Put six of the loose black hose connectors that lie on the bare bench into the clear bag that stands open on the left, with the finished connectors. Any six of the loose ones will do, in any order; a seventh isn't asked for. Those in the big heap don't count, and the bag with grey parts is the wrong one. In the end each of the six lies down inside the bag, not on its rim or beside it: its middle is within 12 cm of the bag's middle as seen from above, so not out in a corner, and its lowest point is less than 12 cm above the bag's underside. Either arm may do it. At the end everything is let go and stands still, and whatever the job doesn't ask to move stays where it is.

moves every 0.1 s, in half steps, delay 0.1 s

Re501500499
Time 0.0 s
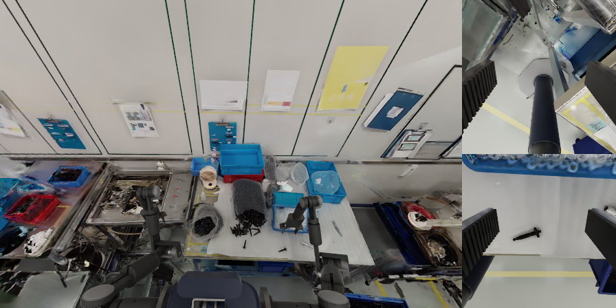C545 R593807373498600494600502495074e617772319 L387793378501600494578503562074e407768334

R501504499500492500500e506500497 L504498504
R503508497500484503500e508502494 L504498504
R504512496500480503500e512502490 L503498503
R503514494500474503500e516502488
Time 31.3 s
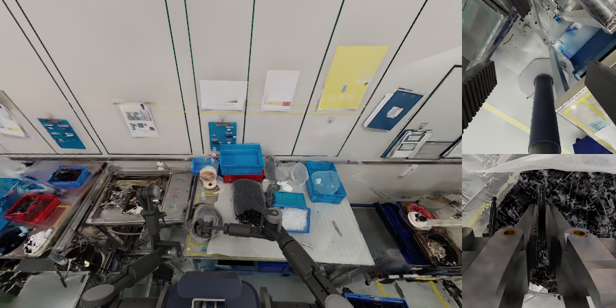C545 R452811393481581555582482554007e549729344 L387793378501600494578503562074e407768334

R497514506e498530490
R499514504e498530490
R499514499
R500508500500500500514
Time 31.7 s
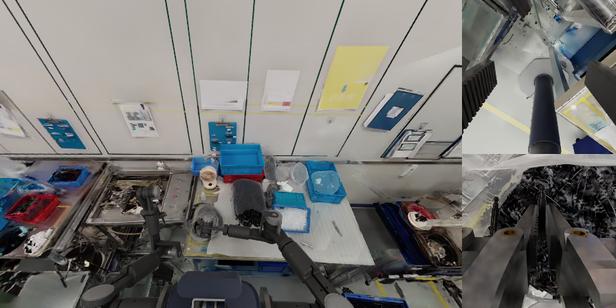C545 R451813393480581555582483555007e549734342 L387793378501600494578503562074e407768334

R500502500500500500510
R500500500500500500508
hold
hold
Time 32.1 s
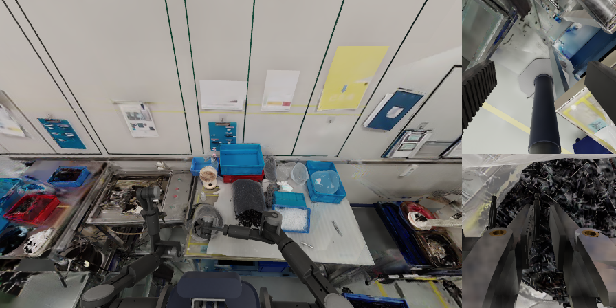C545 R451814393480581555582483555015e549734342 L387793378501600494578503562074e407768334

hold
R503486494
R505472486
R508450470e513496506
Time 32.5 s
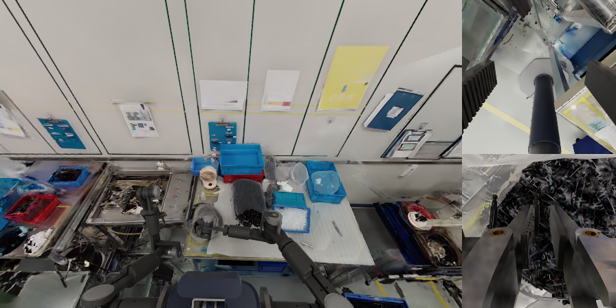C545 R452812392480581555582482555015e549734343 L387793378501600494578503562074e407768334

R513434455e516492509
R524426441497516503500
R538420437496532504500
R554422441496534507500
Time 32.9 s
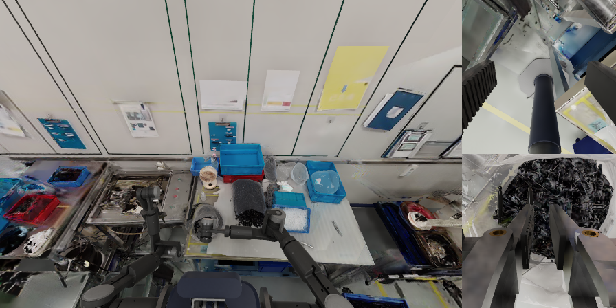C545 R458799383486582556587484546015e551731344 L387793378501600494578503562074e407768334

R560426446496534507500
R571432454497534506516
R580436462497534506516
R574446472495534506511
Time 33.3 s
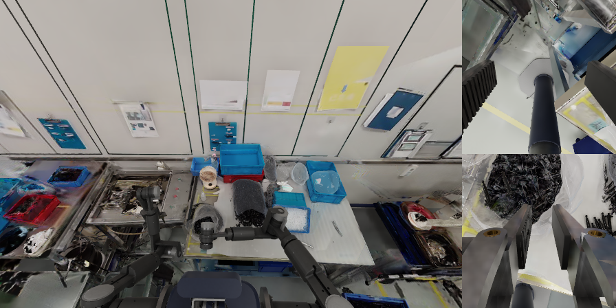C545 R473784371497583555597489521023e551727345 L387793378501600494578503562074e407768334

R560456482496536507500
R529476492499520504500
R503494500
hold
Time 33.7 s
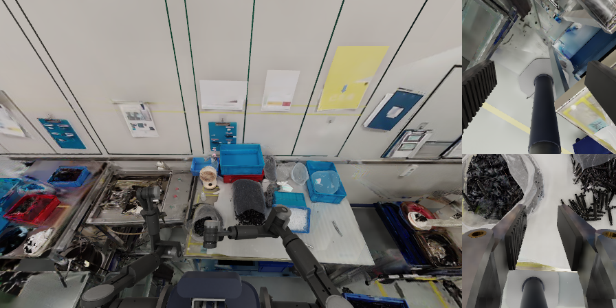C545 R483776367505584553600493502029e552726346 L387793378501600494578503562074e407768334

hold
R513510506497508503500e510508501
R550540529492530509500e538532505
R597580551487554515500e574562505
R643616560484574515500e606584499
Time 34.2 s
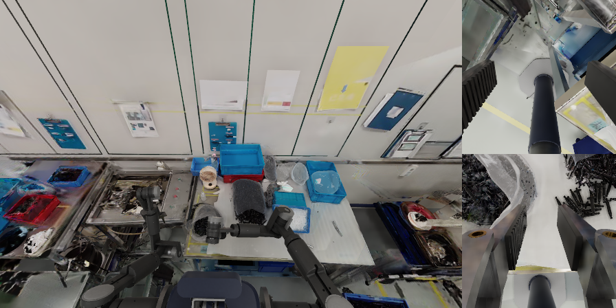C545 R490782371508587549599498487029e558730346 L387793378501600494578503562074e407768334

R679640552482586514500e624594486
R695648532486586509500e630594473
R695638512489580503500e621582464
R664612495490562499500e597562464
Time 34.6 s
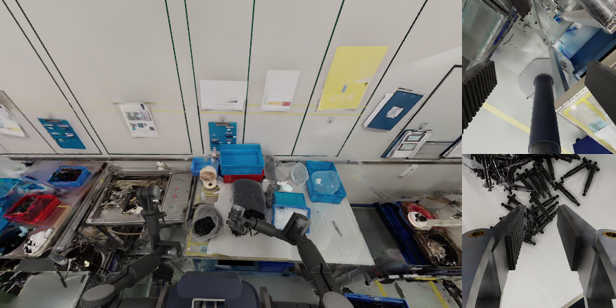C545 R525809381524592530573503431029e581747344 L387793378501600494578503562074e407768334

R607570489494538497500e561536474
R546528494499516499500e526514489
R510506498
hold
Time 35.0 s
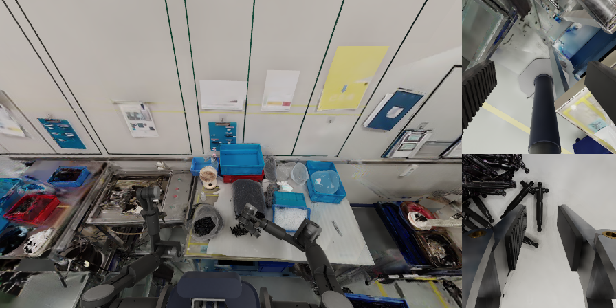C545 R544821380531593520554500416029e593755339 L387793378501600494578503562074e407768334

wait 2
R501512501500500500494
R504524504500500500494
R504528504499500499495
R504520501
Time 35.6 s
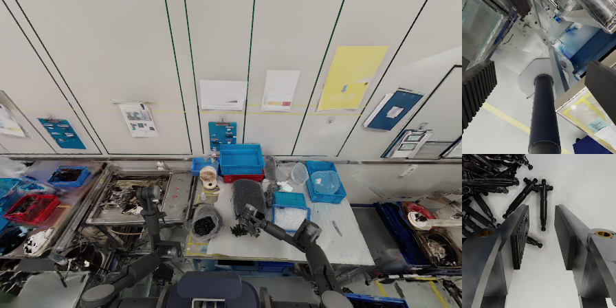C545 R544824381530593520554501416024e593755339 L387793378501600494578503562074e407768334

R501514499
R500516500
R500516500
R501510499
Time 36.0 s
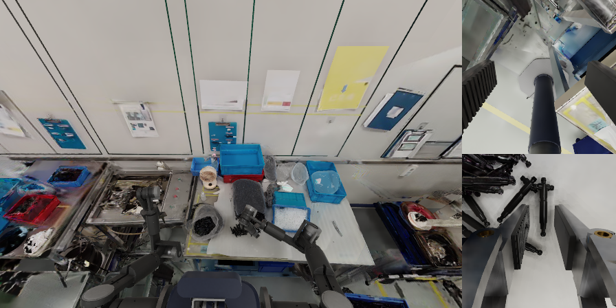C545 R544828381531593520553500415023e593757338 L387793378501600494578503562074e407768334

R501506499
R500506500
R500502500500500500476
R500500500500500500476
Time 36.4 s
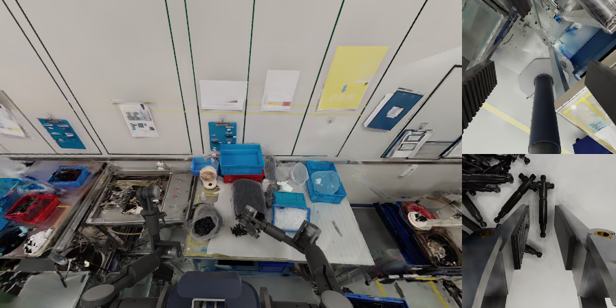C545 R544829381531593520553501415018e593757337 L387793378501600494578503562074e407768334

R500500500500500500487
R500500500500500500493
R500500500500500500493
R501500499500500500493
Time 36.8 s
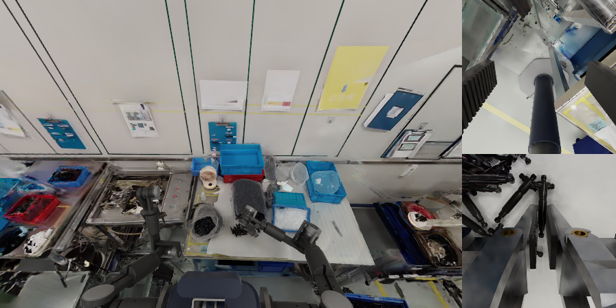C545 R544829381531593520553501415007e593757337 L387793378501600494578503562074e407768334

R497492497
R494484497
R479472497501492499493
R464462495503484497493
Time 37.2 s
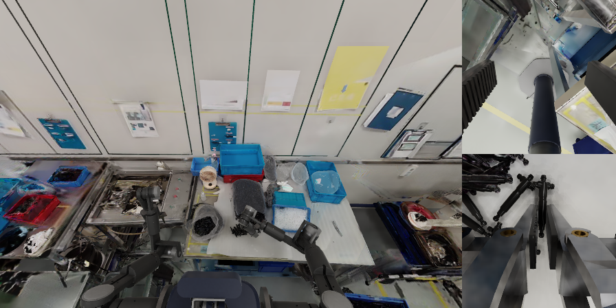C545 R544827381531593520554500416007e592756338 L387793378501600494578503562074e407768334

R447452490504472496493
R434446486504464493493
R427446485504462493493
R426448487505462494493
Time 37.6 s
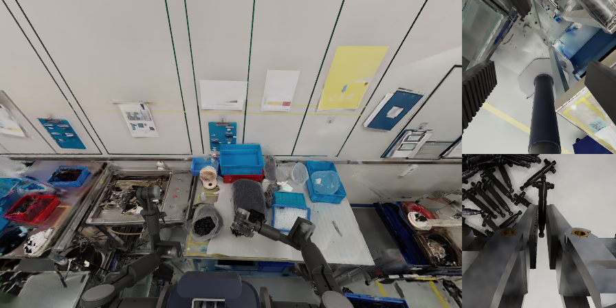C545 R533817378530591529571499429007e585752341 L387793378501600494578503562074e407768334

R426448487505462494493
R424448485505462494493
R424450485505462494493
R424452482505462494493
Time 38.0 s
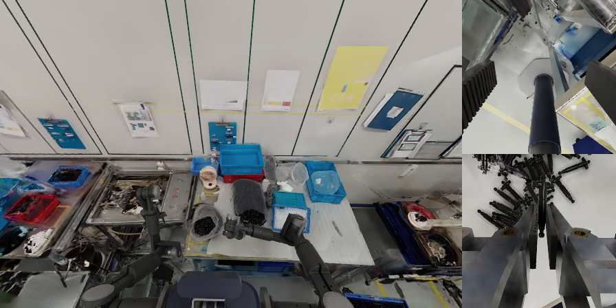C545 R517807375525588540588497452007e575746344 L387793378501600494578503562074e407768334

R424450482505464494493
R424450482505462494493
R423452484507462493493
R426452484505462491493
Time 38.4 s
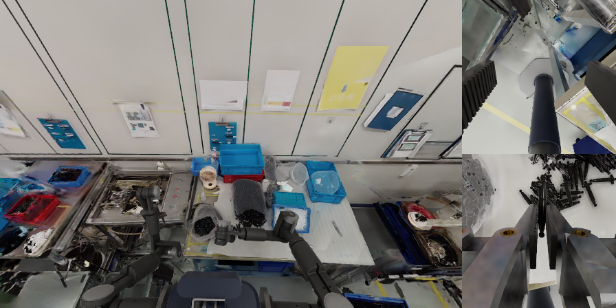C545 R502797371517586549597493479007e565739346 L387793378501600494578503562074e407768334

R424450482504462493493
R424452482505464494493
R424452482505464494493
R424452482505462494493
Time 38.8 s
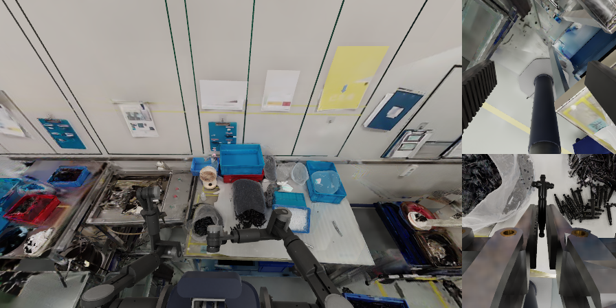C545 R486787367507583555599488507007e556731346 L387793378501600494578503562074e407768334

R436458485505462494493
R448466488505464494493
R474480496504480496493
R494494500
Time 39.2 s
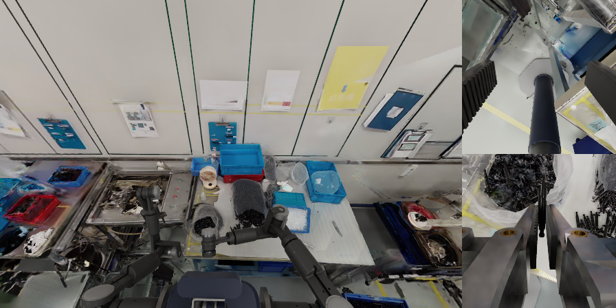C545 R474779364495582558593483532007e551724346 L387793378501600494578503562074e407768334

hold
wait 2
R493508505e500504500
R474528522497494500493e500510497
R454554545496488499493e498518496
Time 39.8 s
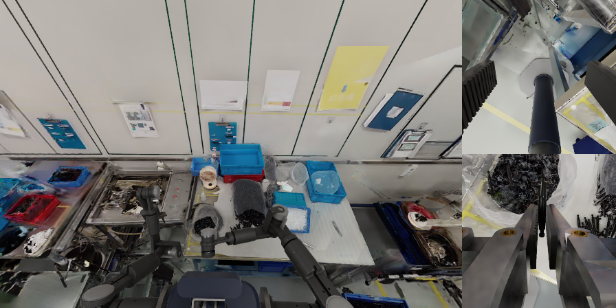C545 R471780365494581558592482535007e550724346 L387793378501600494578503562074e407768334

R445576566499486499493e497526492
R448590578500484497493e495530490
R459592581503484494493e494530489
R468584579505486494493e494526489
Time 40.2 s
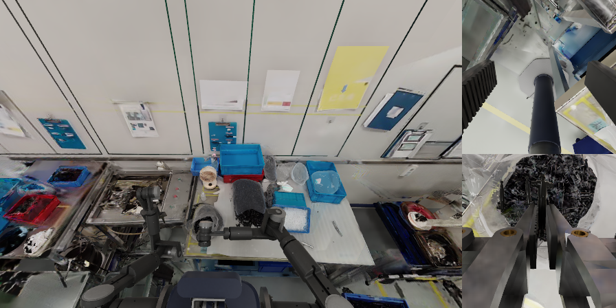C545 R459796380488582556587481546007e550729344 L387793378501600494578503562074e407768334

R482568562504488496493e497522492
R493542540503492497493e501514496
R502518515e501506499
R501504501
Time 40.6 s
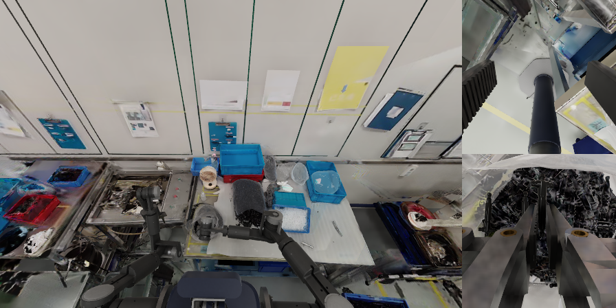C545 R455807391485580558582477552007e549733343 L387793378501600494578503562074e407768334

hold
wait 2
R500512506
R498522511
R499516507
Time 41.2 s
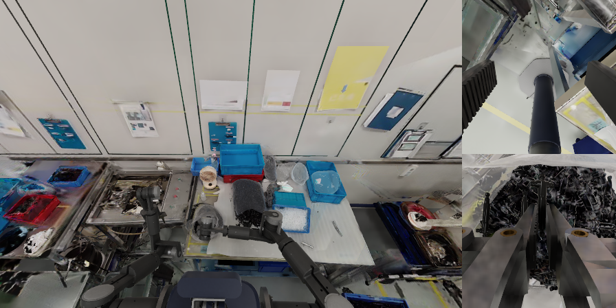C545 R455809393485580558582477553007e549733342 L387793378501600494578503562074e407768334

R499514501
R499516504
R499514504
R499510501
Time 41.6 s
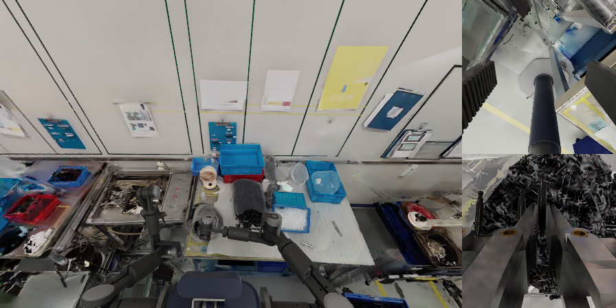C545 R455812394485580558582476553007e548737341 L387793378501600494578503562074e407768334

R500506500499500501514
R500502500500500500509
R500500500500500500507
hold
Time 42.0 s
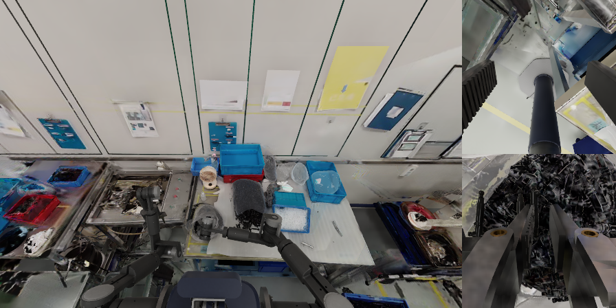C545 R454813394485580558582477553014e548738340 L387793378501600494578503562074e407768334

hold
hold
R501486493
R503474484
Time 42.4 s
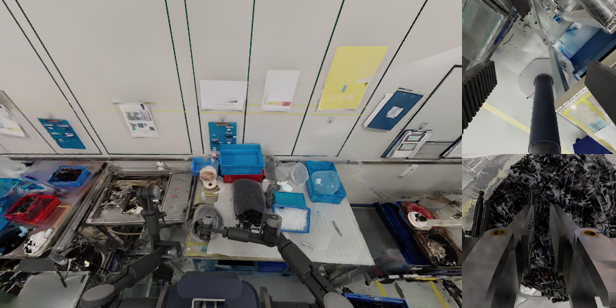C545 R454813394485580558582477553015e548738340 L387793378501600494578503562074e407768334

R507452469
R512436454e510492507
R521426441493512505500e504492504
R529424432483526509500
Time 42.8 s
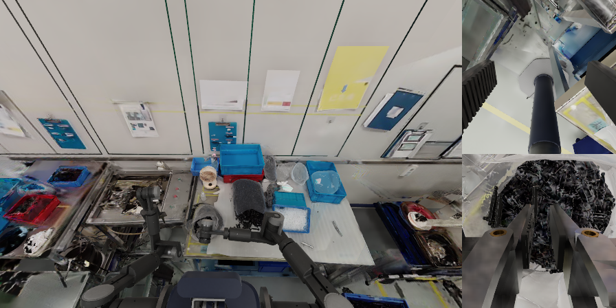C545 R457802385486581557583478551015e550736342 L387793378501600494578503562074e407768334

R541422437482528511500
R554422444482530511500
R566428454482530511516
R575432465482528511516
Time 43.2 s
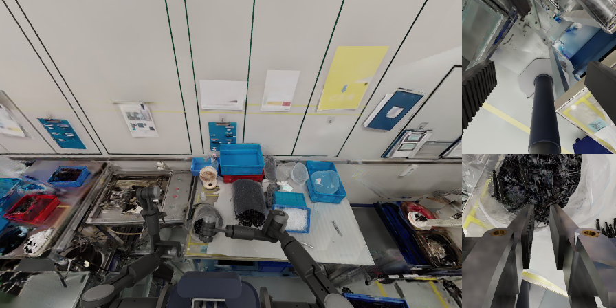C545 R468787371492588547594490533017e552733344 L387793378501600494578503562074e407768334

R570444480482530511512
R562454491482530511500
R532476497492516506500e525488512
R509494502e512488508
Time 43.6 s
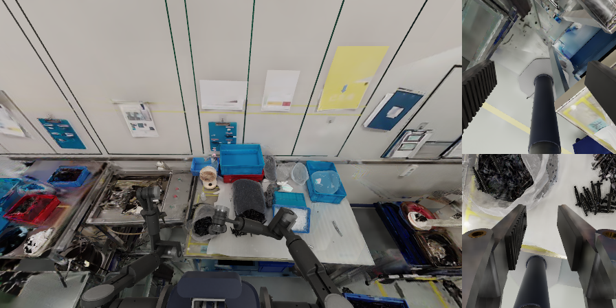C545 R482776367495593537599500513029e557732346 L387793378501600494578503562074e407768334

R504498504
hold
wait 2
R509510508e514508502
R535538529499502501500e550526505
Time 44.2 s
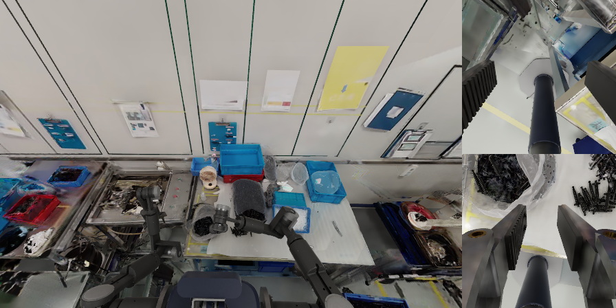C545 R483775367495593537599501513029e561731347 L387793378501600494578503562074e407768334

R573574553499504504500e598548502
R614606565e640564495
R647628558e665570479
R663636540e674568461
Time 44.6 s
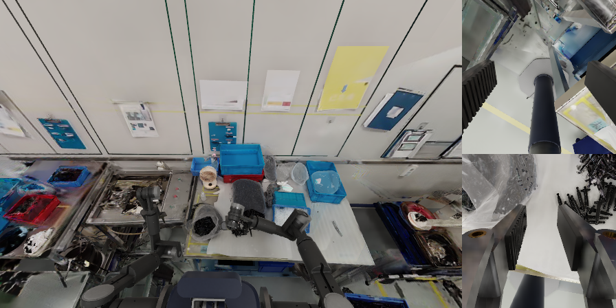C545 R498792378492592537599504512029e581740346 L387793378501600494578503562074e407768334

R667632519e669556445
R657616497498502496500e649540438
R632590485498502493500e616524443
R581554485497500494500e568512464
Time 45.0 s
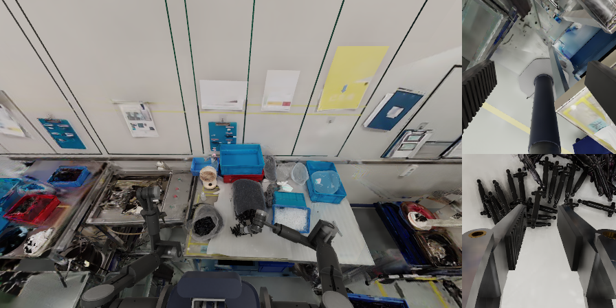C545 R529816382493592538599502512029e612751337 L387793378501600494578503562074e407768334

R536522493e528504485
R511506499
hold
hold
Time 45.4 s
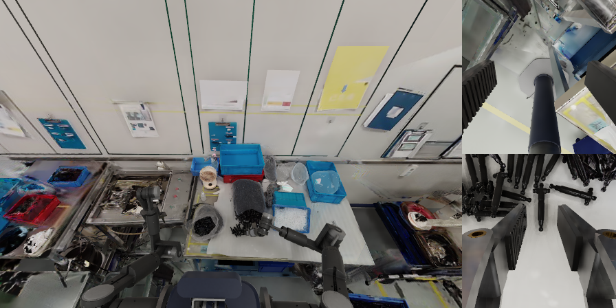C545 R536821380495593537599501513029e619752333 L387793378501600494578503562074e407768334

hold
R500512500500502500488
R501524501500502500488
R500528500500502500491
R501520499e502492504
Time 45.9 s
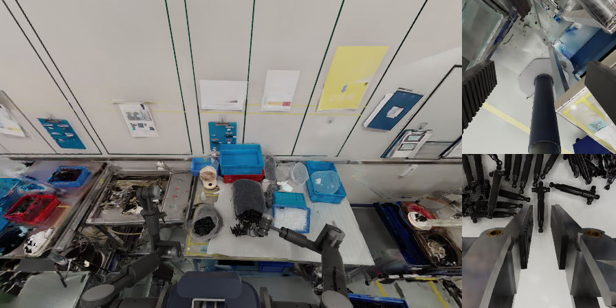C545 R536824381495593537599501511016e619753332 L387793378501600494578503562074e407768334

R500516497e505486507
R503516503
R501514501
R500510500
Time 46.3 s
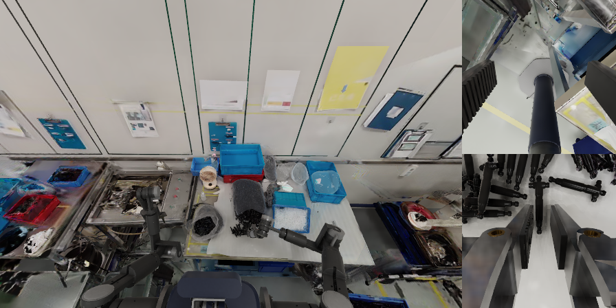C545 R537828381495593537599501511016e620752332 L387793378501600494578503562074e407768334

R499506499
R500504497e502482510
R500502500500500500483e503482511
R502498504501500499483
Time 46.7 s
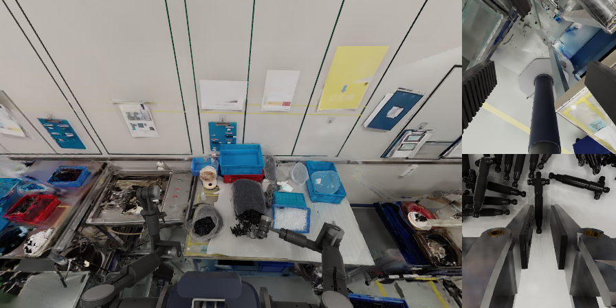C545 R537829381495593537599501511012e620751333 L387793378501600494578503562074e407768334

R500500500500500500492
R499500499500498500493
R500500500500500500493
R500500500500500500493
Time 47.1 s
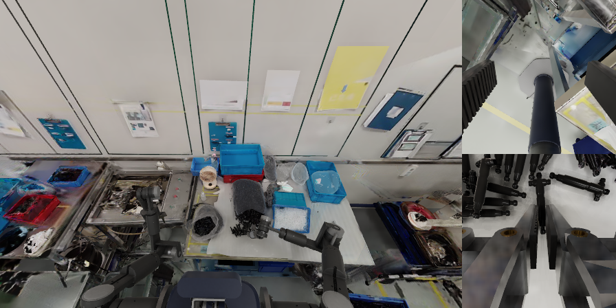C545 R537829381495593537599501511007e620750333 L387793378501600494578503562074e407768334

R496490499
R493480499
R474466496503496500493
R460456491506494497493
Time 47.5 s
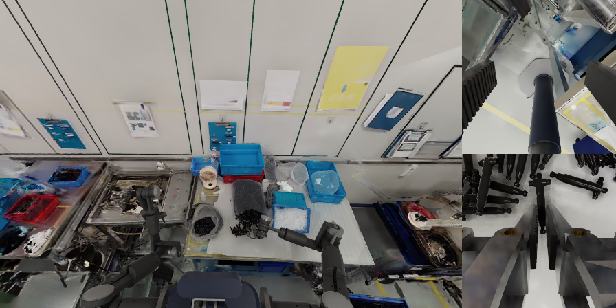C545 R536827380496593537599500512007e618749335 L387793378501600494578503562074e407768334

R437446486510488495493e445466542
R418438483513482495493e430458547
R413436483514480494493
R410440480513482495493
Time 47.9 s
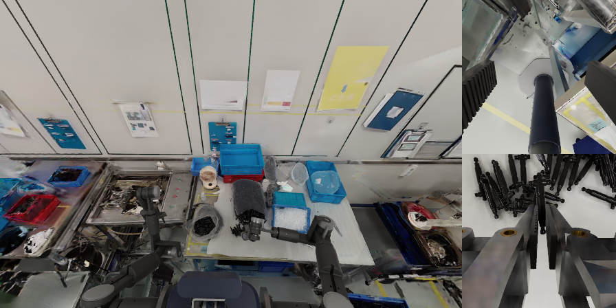C545 R523816377496590543598495520007e607744342 L387793378501600494578503562074e407768334

R410442477511482494493
R410442477511482494493e408456530
R407442478513482495493e408450524
R410440480514482494493
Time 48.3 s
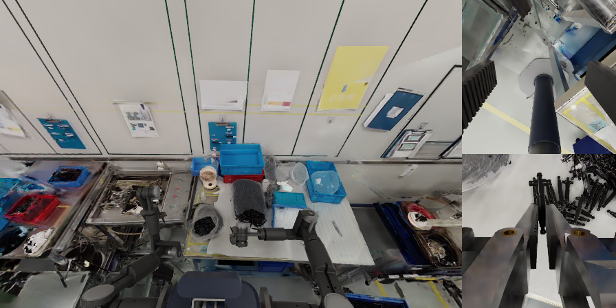C545 R505804372494587550594488531007e589737348 L387793378501600494578503562074e407768334

R410442477513482495493
R410444477513482495493
R411446476511482494493
R410446475511482494493
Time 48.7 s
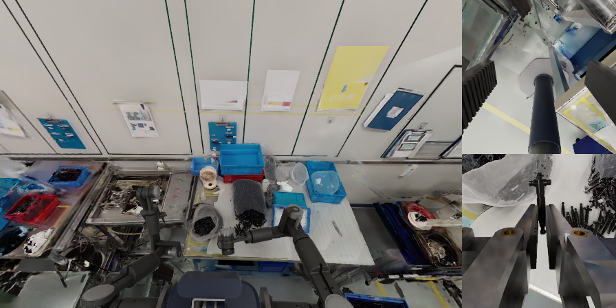C545 R488792368492582556589480541007e570730349 L387793378501600494578503562074e407768334

R421452480513482495493
R433460482513482495493
R466478490508490497493
R490494493
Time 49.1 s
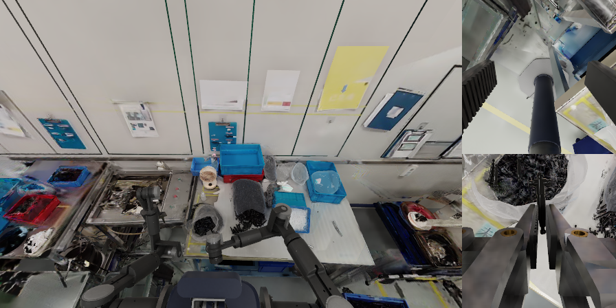C545 R473783364488578562582473550007e556724348 L387793378501600494578503562074e407768334

R499500499
hold
hold
R495506506e499504499
R473522524497500500493e494512495
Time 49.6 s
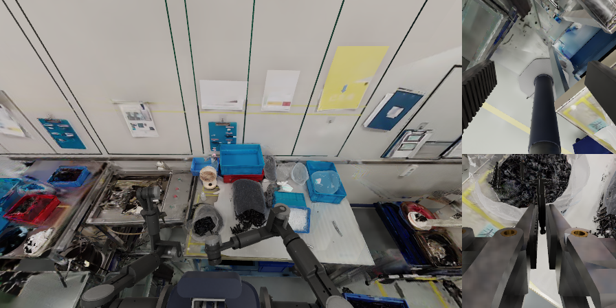C545 R472783364488577562582472550007e554724347 L387793378501600494578503562074e407768334

R454542548496502502493e490524491
R448560566e485532487
R451572577e482538484
R460576580e484538482
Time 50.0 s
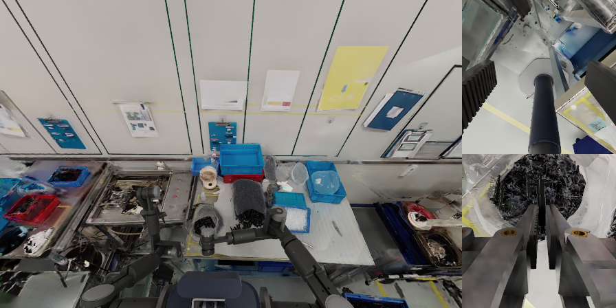C545 R463792377487578562582474550007e552728345 L387793378501600494578503562074e407768334

R474576576500500500493e485534484
R486562560501500499493e488528486
R496540534e490518491
R499518510e494506495
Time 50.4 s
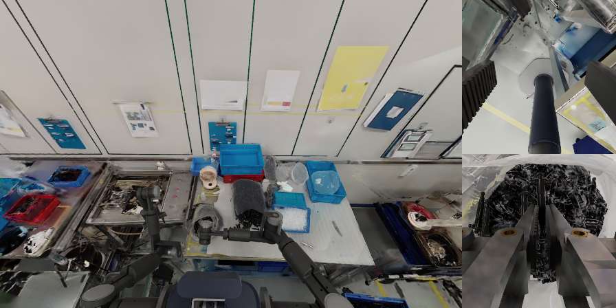C545 R458806391488577562582473550007e549734342 L387793378501600494578503562074e407768334

R500504500
hold
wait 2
R499510507
R498522511
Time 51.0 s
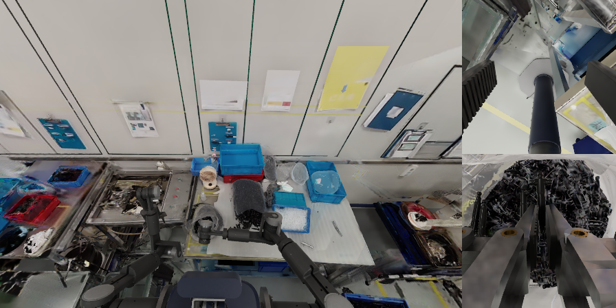C545 R457808392488577562582473550007e549736341 L387793378501600494578503562074e407768334

R499518507e498530487
R500514503e498526487
R499516504
R499514504
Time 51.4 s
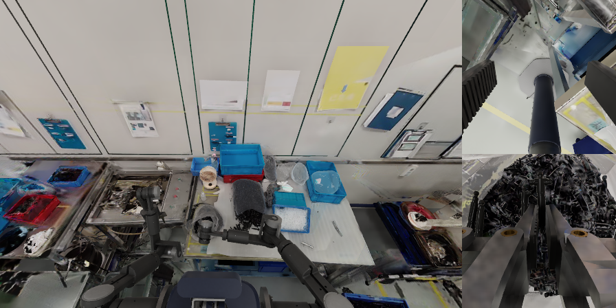C545 R456811394487577562582473550007e548740340 L387793378501600494578503562074e407768334

R500510503
R499506501500500500514
R500502500500500500510e500510494
R501500499500500500508
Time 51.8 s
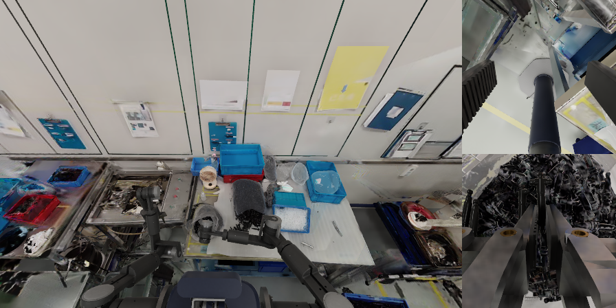C545 R457813395488577562582473550011e548741339 L387793378501600494578503562074e407768334

hold
hold
hold
R501488493
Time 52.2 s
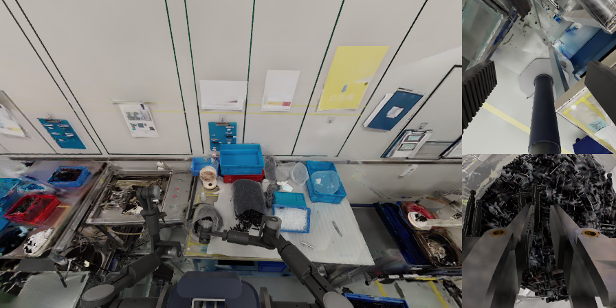C545 R456813395487577562582473550015e548742339 L387793378501600494578503562074e407768334

R502474486
R501454469
R502438453
R510428441
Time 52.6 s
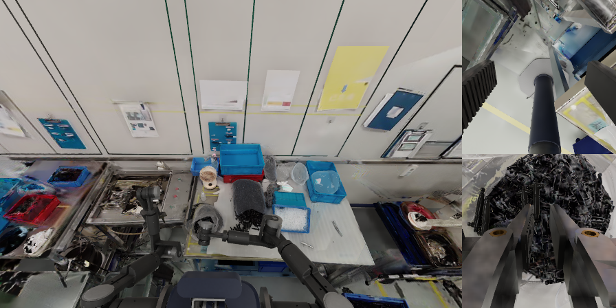C545 R457806389488577562582472550015e548740340 L387793378501600494578503562074e407768334

R517422431e503490506
R531424431493512505500e497496500
R538430429485526511500
R552434437484532512516
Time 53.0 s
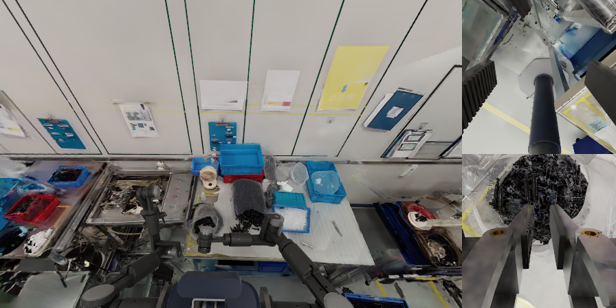C545 R464790375491580560586476545015e548738341 L387793378501600494578503562074e407768334

R558436442485530513516
R554446455485530513511
R554458468485532511500
R525478485492516506500e506486508
